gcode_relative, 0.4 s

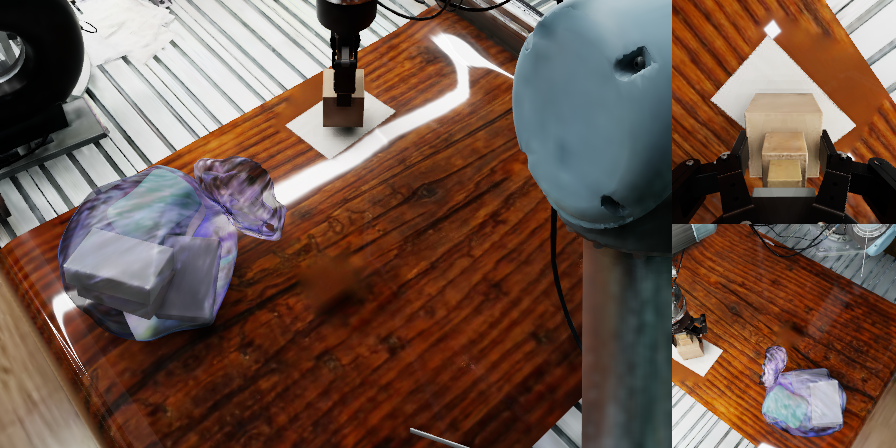R 677 -77 70, -1 0 -100, 78 -63 0, 60. Camera 121 391 733, 45 -38 -81, -62 -78 1

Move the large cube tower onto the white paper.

G91 G1 X-0.6 Y0.1 Z-6.9 A0.0 B0.0 C0.0 S19.0
